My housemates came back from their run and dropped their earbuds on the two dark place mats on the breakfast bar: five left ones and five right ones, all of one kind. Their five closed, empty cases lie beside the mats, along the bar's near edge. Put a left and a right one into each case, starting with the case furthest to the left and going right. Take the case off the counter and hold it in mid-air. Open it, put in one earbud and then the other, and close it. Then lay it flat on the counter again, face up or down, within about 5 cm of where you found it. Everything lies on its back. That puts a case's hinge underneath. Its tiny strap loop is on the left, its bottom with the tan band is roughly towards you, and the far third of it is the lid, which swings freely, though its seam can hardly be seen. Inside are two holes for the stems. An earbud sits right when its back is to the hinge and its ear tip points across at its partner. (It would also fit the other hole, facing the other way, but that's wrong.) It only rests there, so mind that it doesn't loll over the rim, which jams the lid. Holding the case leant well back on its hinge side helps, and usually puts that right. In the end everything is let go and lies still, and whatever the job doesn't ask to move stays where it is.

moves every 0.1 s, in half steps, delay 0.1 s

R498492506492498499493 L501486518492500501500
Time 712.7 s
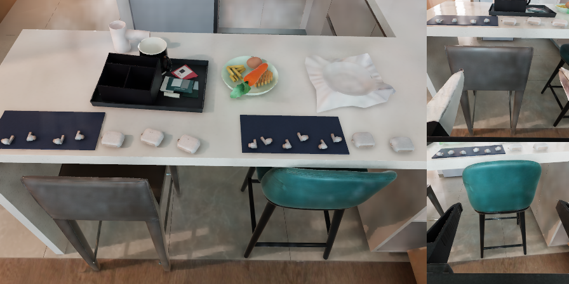C553 R585673271507500600600503493101 L416670281502498600600494498101

R497486512482498497494 L502472536484500501500
R491474519476494496487 L504470554478502501494
R490470525474492494490 L504470564476502502494
R492472525474492494494 L508476566476504502500
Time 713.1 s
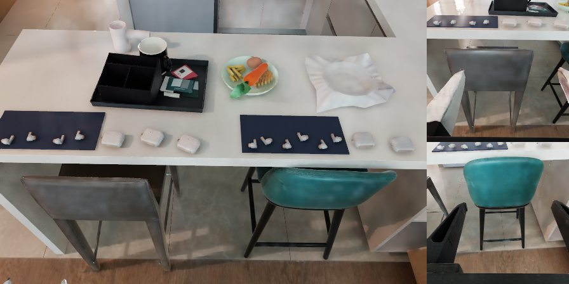C553 R584668273505509599600499495089 L417664288502505600600495498097

R488474529474490494490 L507480570478502503500
R484472535473486492490 L505486572478502503500
R486472535476488494495 L505490570480502503500
R485476539475486492491 L505492572482502501495
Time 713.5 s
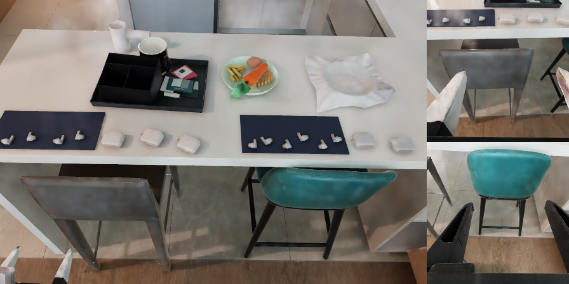C553 R582662279499524597600494502077 L418659301504518598600497496096

R481476541477484492491 L505494576484502501495
R483478541477486492495 L505498574484502501500
R479482544479484491491 L505504576486502503500
R477484548479482491492 L507506578486502503500
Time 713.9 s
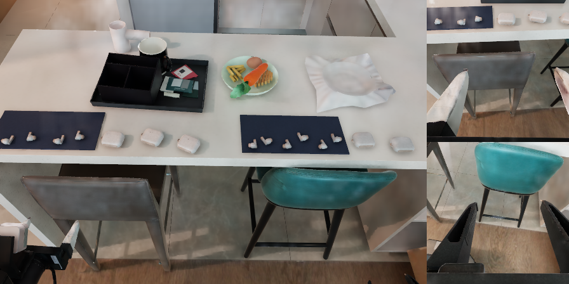C553 R579657286492538592598488513067 L419657314505526596600498495091

R477486546479482491500 L507508574486504501500
R475490548479482491492 L507510574486504501500
R471492550479480491492 L507514576488502501500
R471494548479482491495 L507518572488502501500
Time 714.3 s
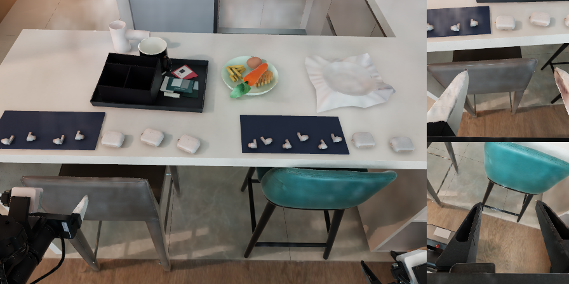C553 R574653296484551585595484528054 L421657330507534594600498493091

R471496548481482491492 L507522572488502503494
R467500550483478491492 L507522576488504503494
R469502548483480493500 L509524572488504501500
R467506548482480493492 L509528572488502501500
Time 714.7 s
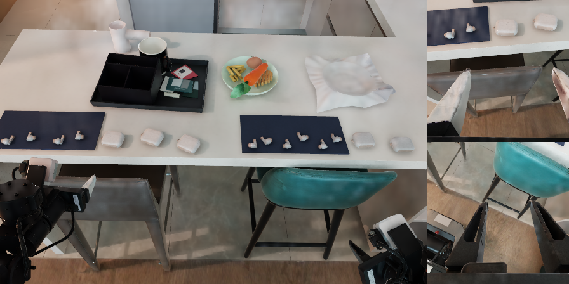C553 R569652304478559578590481540046 L422659342508539592600500492086

R463508549483478493493 L509530572488502501500
R463510547483478493500 L509530570488504501500
R463514545483478493492 L507534568488504501500
R461516545483478493492 L507536570490502501500
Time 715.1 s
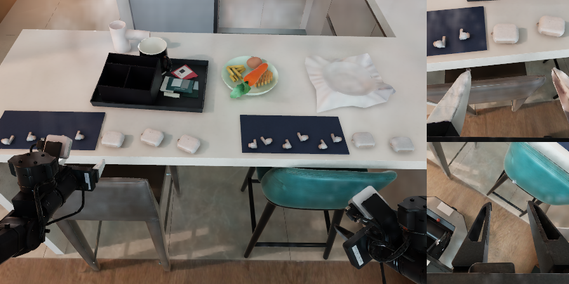C553 R563652313471567568582481554038 L424663356509545589600500490086

R461518543486478495500 L507538568490502501500
R459522541486478495493 L508542566488504503495
R457524541485476493493 L510542565488504503495
R456526537486476495500 L510542563490504501500
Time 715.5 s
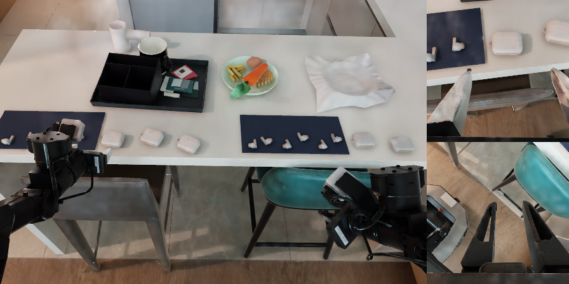C553 R556654320465574557572482567028 L425669369510550586599500489083

R456530535486478495493 L510546563490504501500
R454532533486476495493 L510550563490504501500
R454532531486476497500 L510550561490504501500
R450538531486474497493 L506534536492502501500
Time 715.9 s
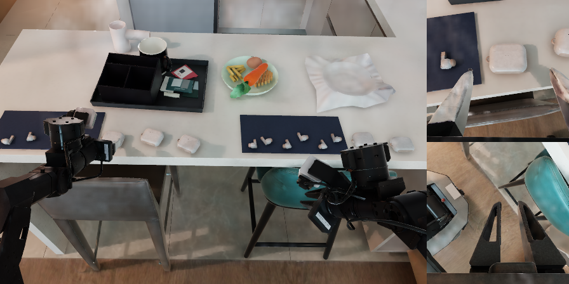C553 R547659327459580545559486579019 L427675381511555583599501487081

R444544532486472495493 L503518512
R455538523488478497500 L502506500
R457542519488478497495
R457540515488476497495
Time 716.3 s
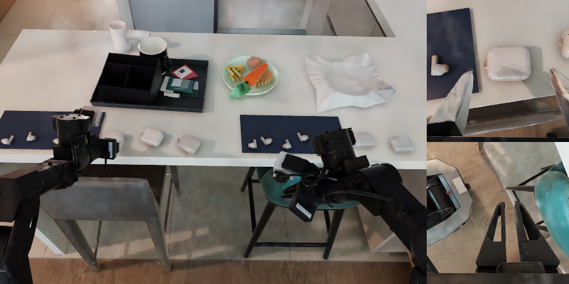C553 R539665332455584532545490589011 L427679384511557581599500486081

R453538513490478499500
R472530508492488499500
R478524503492490501494
R478522503494488500494
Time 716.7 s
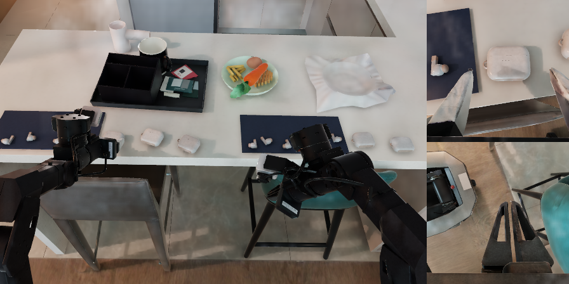C553 R532671334454586522534494594003 L427679384511557581599500486081

R476520504496488500500
R480522499494490500500
R484518499494492500500
R486514501496492500500
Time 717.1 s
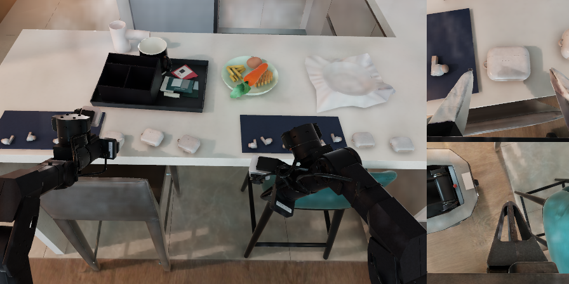C553 R529674335452586517528496596000 L427679384511557581599500486081

R484514501496492500500
R484516499496494500500
R486516499496494500500
R492510499
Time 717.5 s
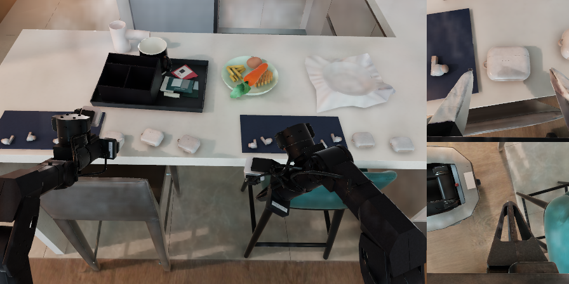C553 R526676335452586514524498597000 L427679384511557581599500486081

R496504498
R498502498
R496502498
R496502498
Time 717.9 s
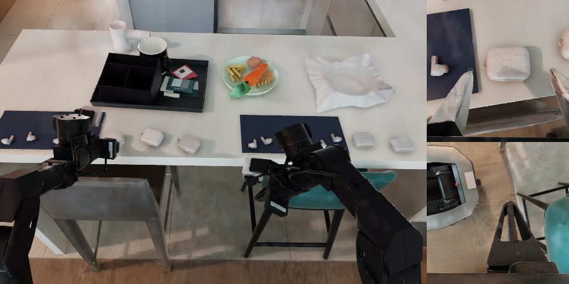C553 R526676336452587513523498597000 L427679384511557581599500486081

R498504498
hold
hold
hold
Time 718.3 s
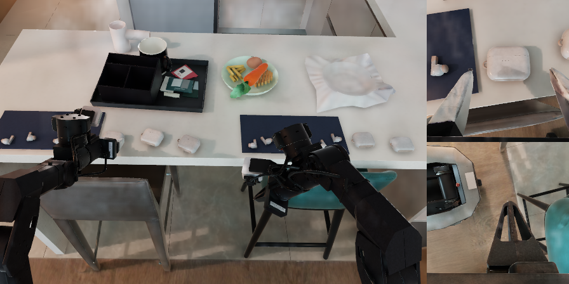C553 R526677335451586512522499597000 L427679384511557581599500486081

L502520506500500500492
L505542512500502500492
L505558516498502500495
L503566512
L503544508
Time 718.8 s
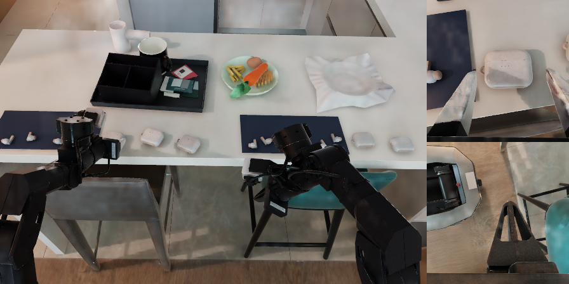C553 R526677335451586512522499598000 L428684387512555582599500485073

L502524502
L500516500
L500510498498500500460
L498508496498500500460
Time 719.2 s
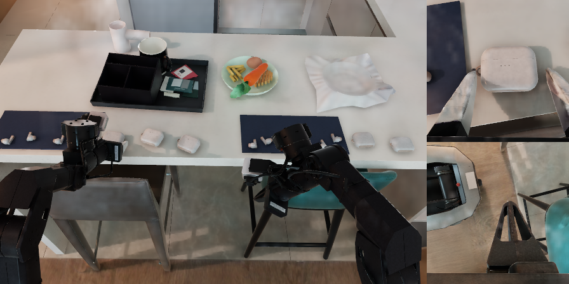C553 R526677335451587512522499598000 L429688388512556582599500485059

L498508496498500500460
L498508496498500500460
L498508496498500500460
L498500496
